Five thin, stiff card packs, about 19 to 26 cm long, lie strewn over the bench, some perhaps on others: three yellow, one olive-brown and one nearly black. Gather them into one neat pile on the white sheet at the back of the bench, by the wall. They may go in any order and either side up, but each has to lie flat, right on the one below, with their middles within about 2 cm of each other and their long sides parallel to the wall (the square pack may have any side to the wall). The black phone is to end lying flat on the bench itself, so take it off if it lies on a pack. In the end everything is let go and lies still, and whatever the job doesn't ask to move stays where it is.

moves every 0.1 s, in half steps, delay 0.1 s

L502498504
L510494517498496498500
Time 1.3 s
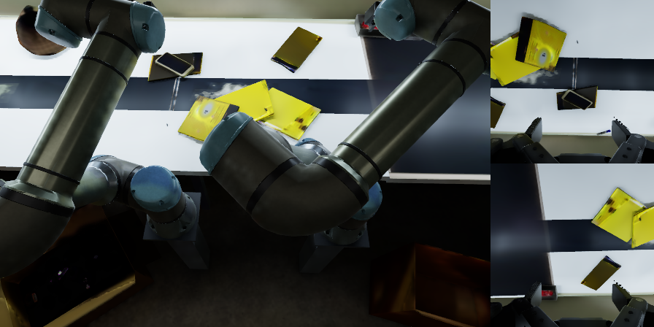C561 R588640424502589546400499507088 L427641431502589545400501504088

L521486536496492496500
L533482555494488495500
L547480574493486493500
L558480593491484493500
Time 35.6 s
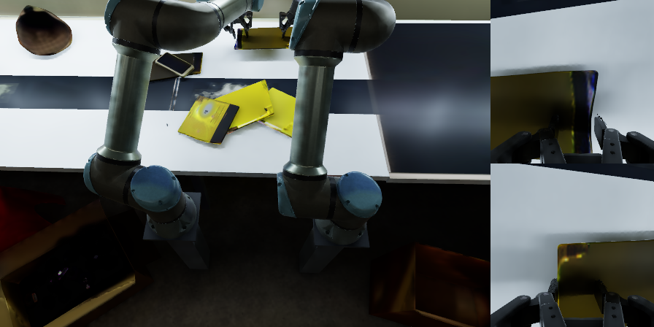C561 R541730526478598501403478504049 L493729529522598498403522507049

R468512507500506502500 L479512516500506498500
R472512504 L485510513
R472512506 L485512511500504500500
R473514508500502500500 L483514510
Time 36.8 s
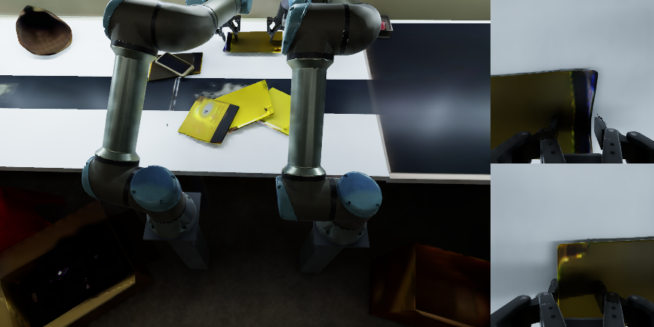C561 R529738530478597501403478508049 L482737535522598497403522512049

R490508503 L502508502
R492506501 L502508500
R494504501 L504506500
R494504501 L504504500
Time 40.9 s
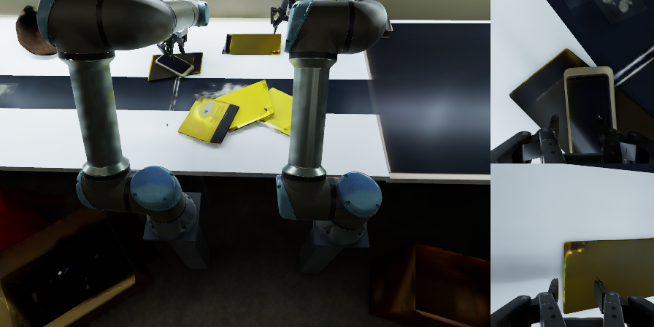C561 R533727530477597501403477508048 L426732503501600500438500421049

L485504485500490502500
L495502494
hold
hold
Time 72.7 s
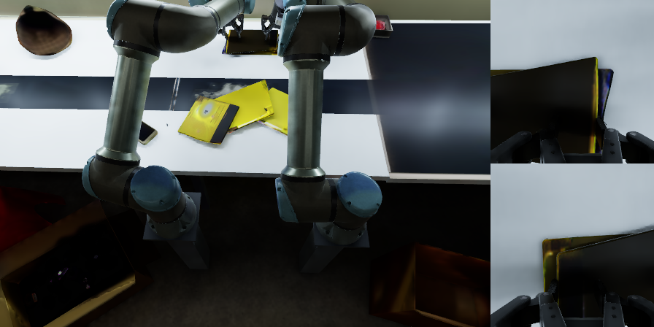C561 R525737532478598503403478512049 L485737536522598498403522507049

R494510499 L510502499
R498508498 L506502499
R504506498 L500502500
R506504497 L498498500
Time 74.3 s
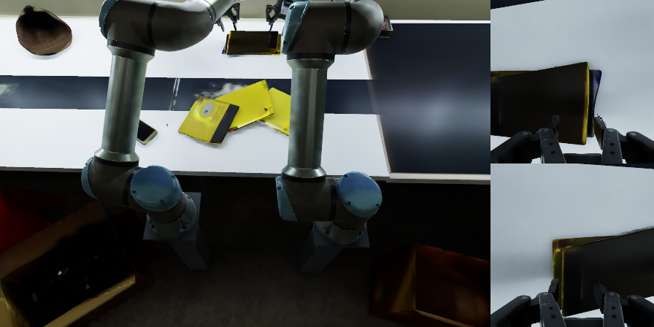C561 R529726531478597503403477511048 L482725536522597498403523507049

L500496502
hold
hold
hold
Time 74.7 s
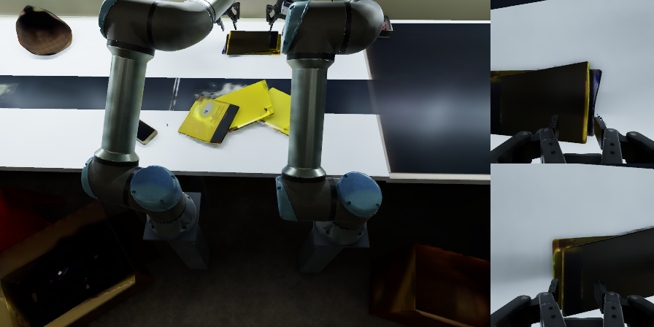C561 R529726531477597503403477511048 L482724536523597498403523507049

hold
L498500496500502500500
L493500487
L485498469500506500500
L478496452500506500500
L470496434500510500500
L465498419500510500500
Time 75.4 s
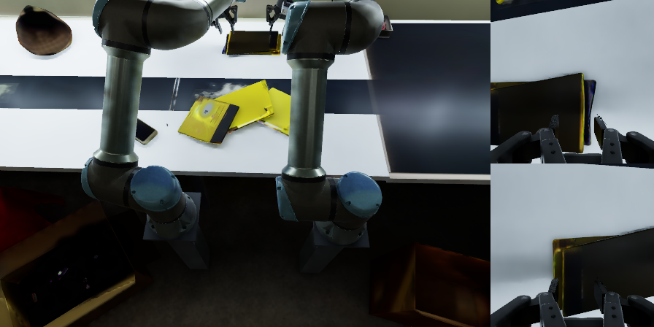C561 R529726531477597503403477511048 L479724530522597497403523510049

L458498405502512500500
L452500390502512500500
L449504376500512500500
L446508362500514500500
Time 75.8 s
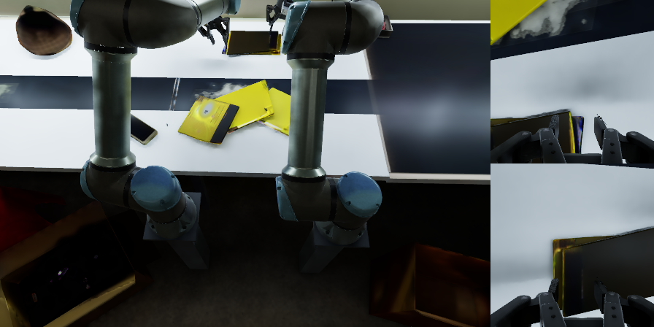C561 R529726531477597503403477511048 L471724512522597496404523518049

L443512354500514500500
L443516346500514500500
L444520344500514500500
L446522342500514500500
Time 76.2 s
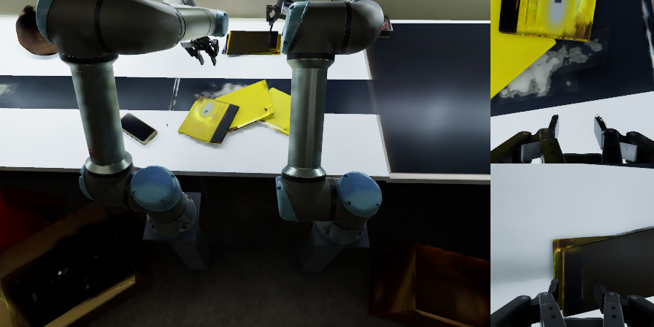C561 R529726531477597503403477511048 L460727484522597494406523526049

L448524346500514500500
L451524354500512500500
L456526365500510500500
L462524381500510500500
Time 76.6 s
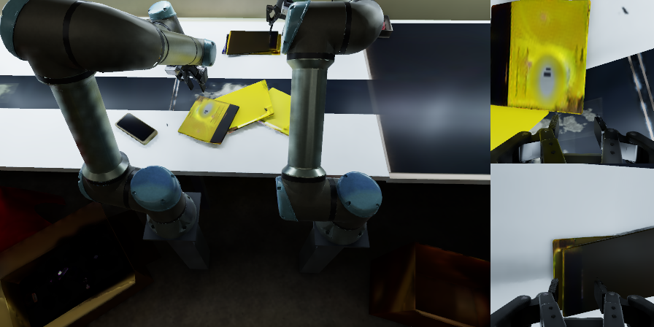C561 R529726531477597503403477511048 L450731453521597492409523535049

L469522402500508500500
L477516426500506500500
L486510455
L494504480
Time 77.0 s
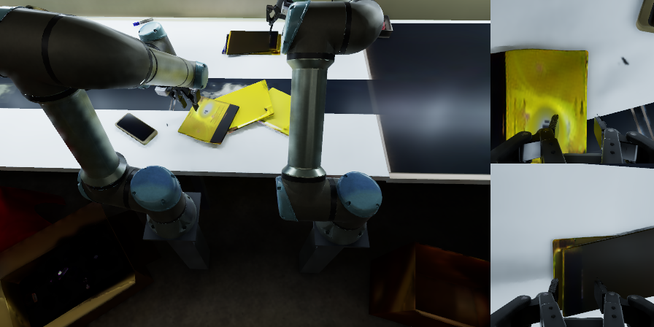C561 R529726531477597503403477511048 L446734439521597491410523538049

L498502496
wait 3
R494498495
R476498480500502500500
R448498456500506498500
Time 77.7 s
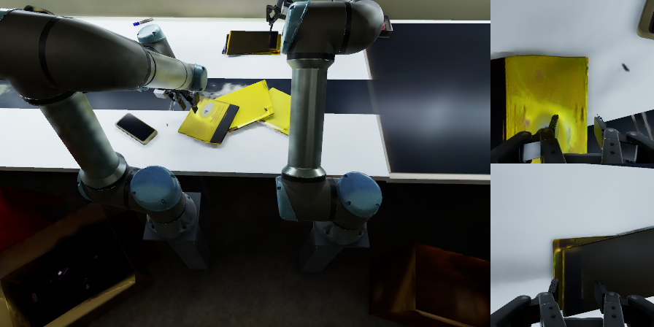C561 R528726531477597503403477512048 L445735438521597491411523538049

R420492431500508498500
R400492406500510498500
R387492381500510498500
R381494358500512498500
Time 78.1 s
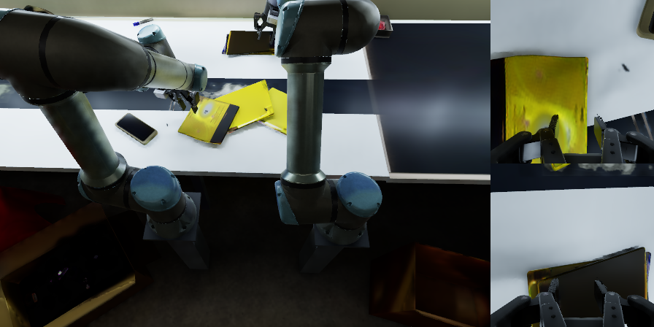C561 R514726518479598503404478517048 L445735438521597491411523538049

R383498335500512498500
R390502317502514500500
R399504304502514500500
R414506295502516500500
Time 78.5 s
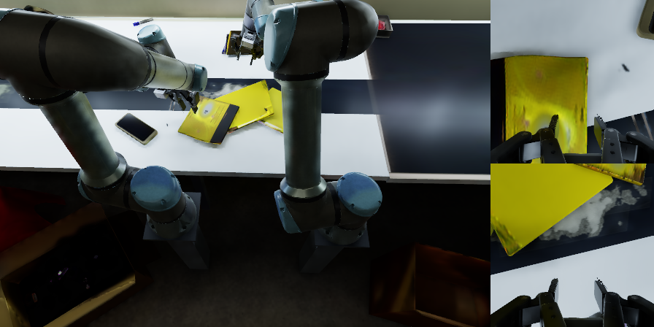C561 R493727487480598505405479525048 L445735438521597491411523538049

R430510293500514500500
R446512298500514502500
R462514313500512502500
R478514333502510502500
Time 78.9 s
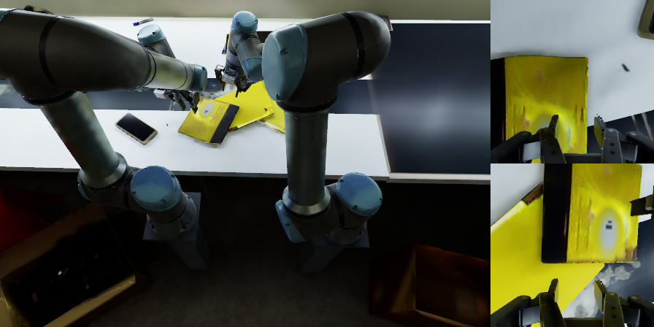C561 R481729449480598507408479534048 L445735438521597491411523538048

R488512363502508502500
R495508396502506502500
R498504436
R499502470
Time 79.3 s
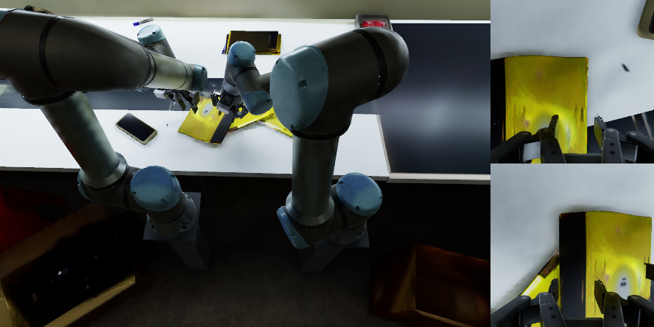C561 R479732426479597509410477538048 L445735438521597491411523538048

R499498492
hold
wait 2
R496504498 L502506498
R494510501 L504510498
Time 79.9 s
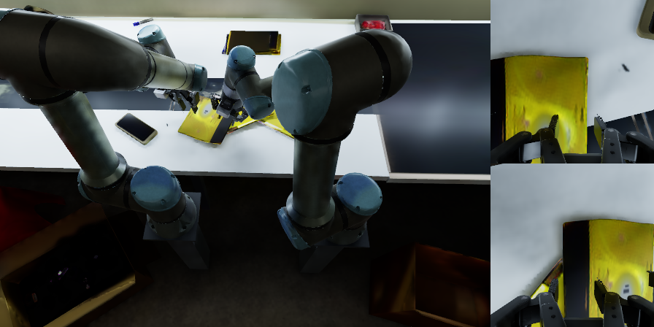C561 R479732423479597509410477538048 L445735438521597491411523538048

R494516501 L506514497
R496516500 L506512499
R496510500 L504508500
R498510498 L502506500
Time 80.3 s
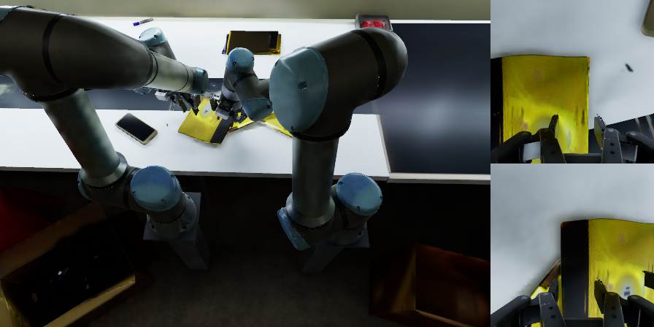C561 R478734424479597509410477538048 L446737437521597491411523538048

R500510498 L502508500
R500512500 L502510500
R500512498 L502508500
R500510498 L502506498
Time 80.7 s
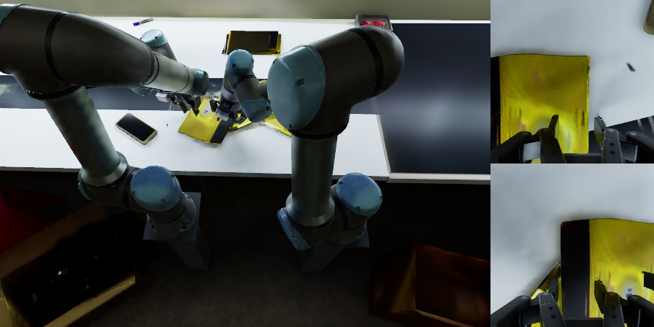C561 R477736424479597509410477538048 L446739437521597491411523538048

R500510498 L502506498
R500508500 L502506500
R500508500 L502504500
R500506498 L504504500
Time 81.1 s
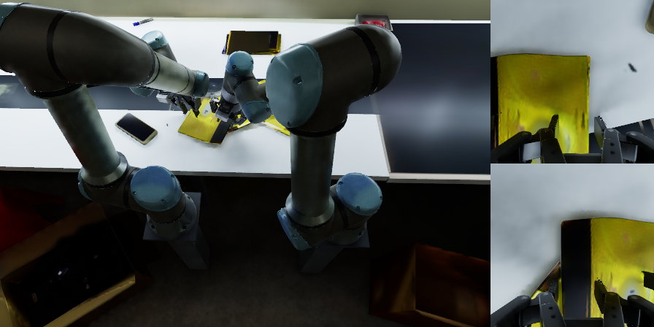C561 R477737424479597509410477538048 L446740437521597491411523538048

R498506500 L504502500
R496506500 L504502500
R496504500 L506500497
R494502501 L506500497
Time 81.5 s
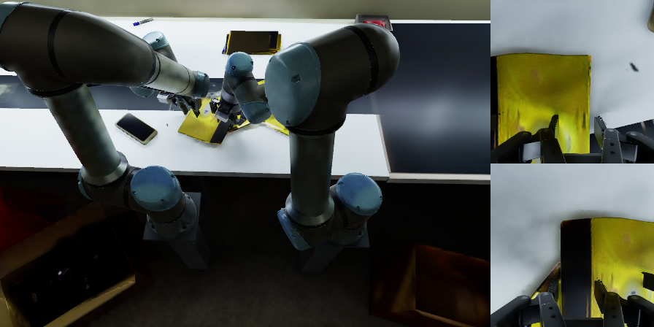C561 R477738424479597509410477538048 L447740437521597491411523538048

R496502500 L506500497
R494502503 L506500499
R496500502 L506498499
R496500502 L506498499
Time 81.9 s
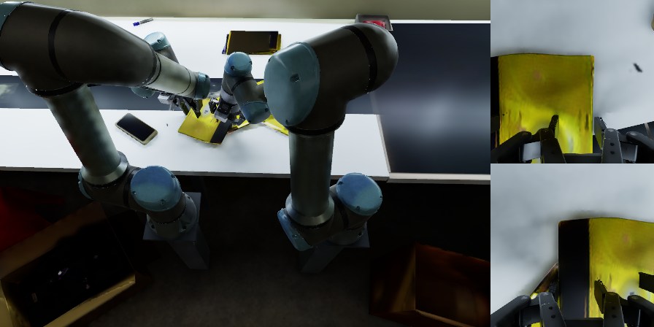C561 R476738424479597509410477538048 L447740437521597491410523538048

R496502500 L504498500
R496502500 L506498497
R496502500 L504498500
L506498499
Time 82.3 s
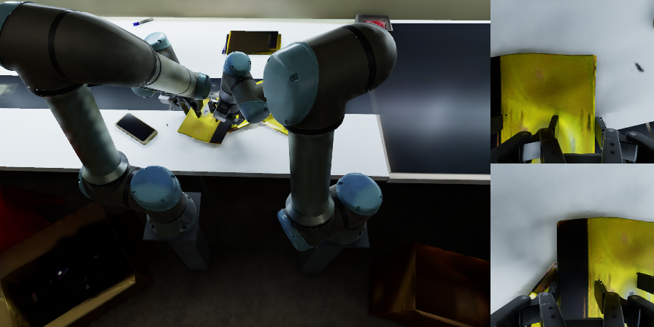C561 R476738424479597509410477538049 L448740436520597491410522538049

R496500500 L506498499
R496500500 L506498499
R496500500 L504498500
R496500500 L504498500
R496500500 L504498500
R496498500 L504498500
R496498500 L504498500
R496500500 L504498500
R496496500 L504494500
R496492500 L504492500
R496486504 L506484501
R499480508 L509478507
R504472522500498500500 L514470519500498500500
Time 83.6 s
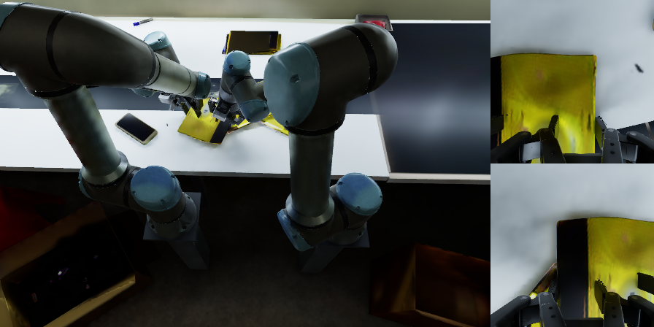C561 R476737425480598509410478538049 L448738437520598491410522538049

R509468531 L518466527
R514460549500496502500 L522460542500496498500
R519458557 L526454550502496498500
R524452568502494502500 L531448560502494498500
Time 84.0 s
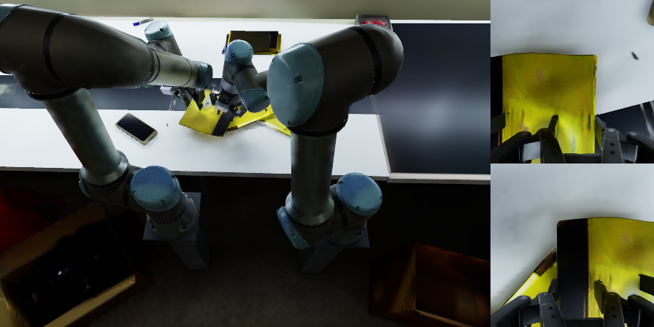C561 R478732430480598508410478537049 L450733442520598491410522537049

R524450570502494500500 L531448560
R524448572502492502500 L532446564500494498500
R524448572500494502500 L531448562498494498500
R526450572500492502500 L533446561498492498500
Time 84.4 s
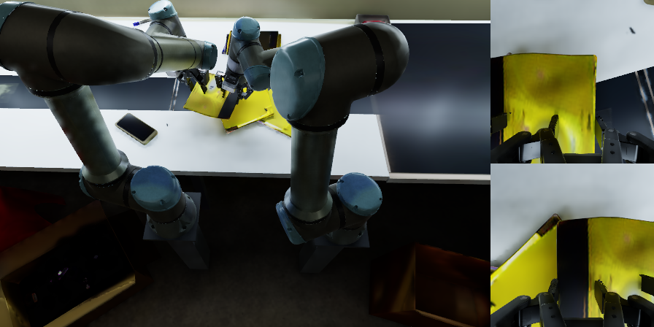C561 R484722445479598507408478533049 L456722455521598493408522533049

R526450572500492500500 L533446561500494500500
R526452570500492502500 L533446561500492500500
R524452570500492502500 L533446561500492500500
R519460557500494502500 L526456550500494498500
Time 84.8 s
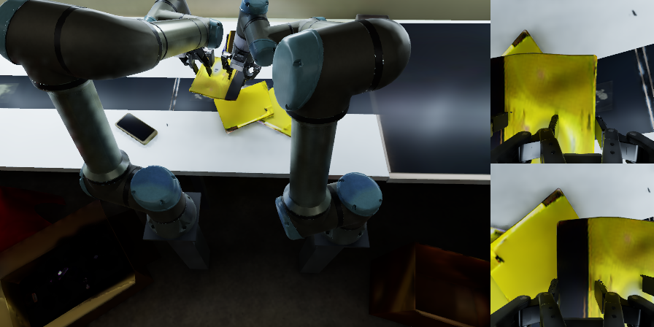C561 R489713458479598506407478529049 L461713467521598494406522528049

R514470545500494500500 L523466536500496498500
R506486522 L516482517
R501494510 L511490507
L508498499
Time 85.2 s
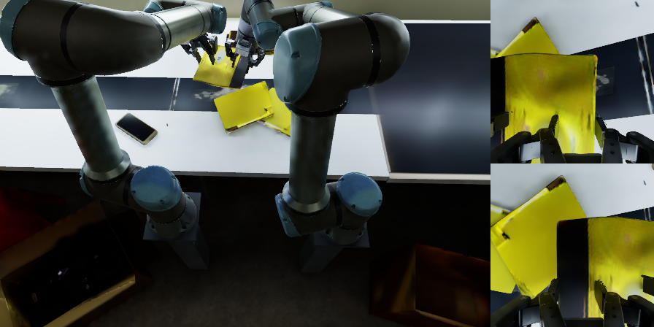C561 R492709463479598506406478526049 L463709471521598494406522526049

L506498499
L506498499
L506498499
L506498499
L506498499
R501500512 L511498509
R504500524500498502500 L516498519500498498500
R506502528 L518498521
R506502526500496502500 L518498521500496498500
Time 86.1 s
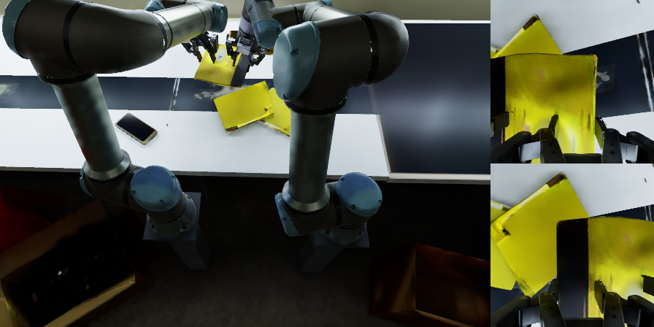C561 R493709466479598506406478526049 L463709473521598494406522526049

R506502528 L518498523500496500500
R507502530500494502500 L518500527
R507502530 L518500527500496500500
R509502529500494502500 L520502526
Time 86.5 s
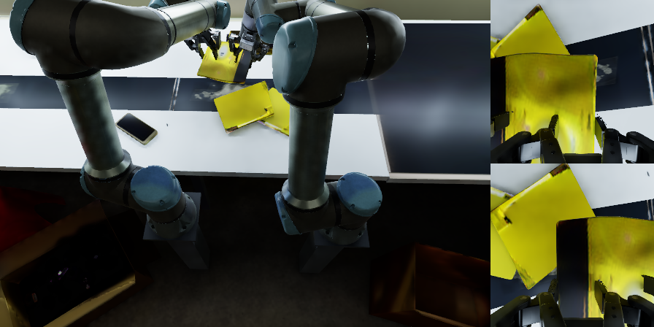C561 R495709471479598505405478524049 L465709478521598495405522523049

R506502526 L518500521
R506504526 L518500521500498498500
R504504526500496500500 L516502521
R507506530 L518502525500496498500
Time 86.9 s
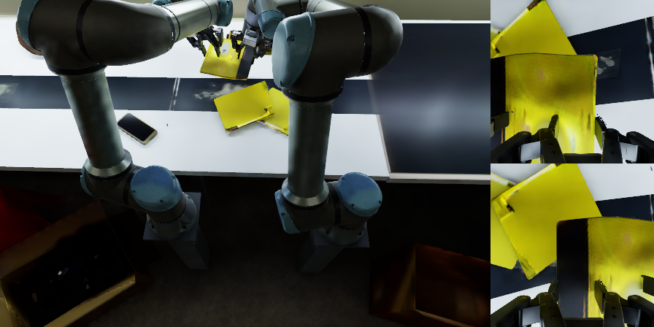C561 R497710475478597505405478522049 L467709482521598495405522521049

R507506532500496500500 L520502526
R509506531500496502500 L520502526500496498500
R506504526 L518502521
R506504524 L518502519500496498500
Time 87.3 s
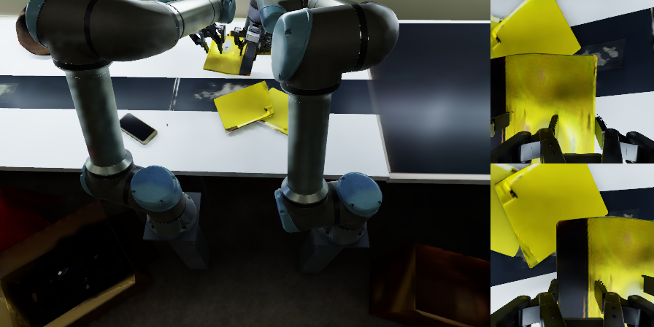C561 R499711481479598505404478519049 L469710487521598496404522519049

R506506526500496500500 L518502523
R509508529 L520504526500496498500
R507508530500496502500 L520504526
R509508529498496502500 L520504524500496500500
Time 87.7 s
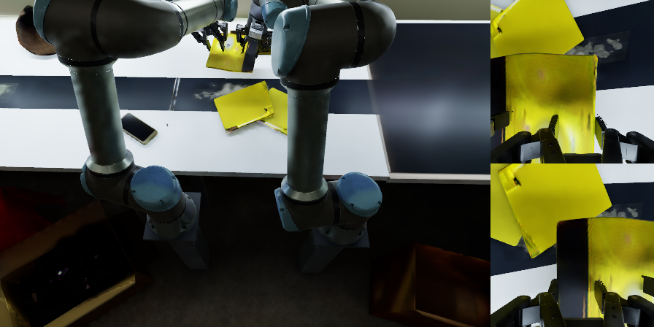C561 R501712486479598504404478517049 L471711491522598496404522517049

R504506524 L518504521
R504506524 L518504521
R506508526500496502500 L518504523500498498500
R509508529 L520506524
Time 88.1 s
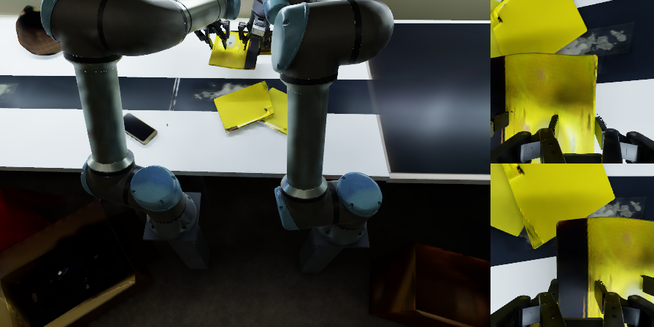C561 R503713491478598503404478515049 L473713496521598497403521515049

R507510530 L520506524498496498500
R507510530500496500500 L518506527
R504508524 L518504521
R506508522 L518506519500498498500
